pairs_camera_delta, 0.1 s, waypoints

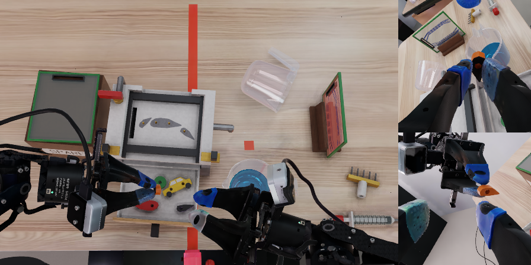R -6 102 627, -95 -30 1, 15 -44 88, 39. L -70 83 664, 95 11 29, -20 93 31, 10. Camera 896, 0 -29 -96

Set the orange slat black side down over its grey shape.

R: position x=-2 y=-2 z=+1 rotation rx=+0.2 ry=+0.1 rz=+0.1 grip=+1 | L: position x=+8 y=+2 z=-21 rotation rx=+3.0 ry=+13.4 rz=+0.9 grip=-10
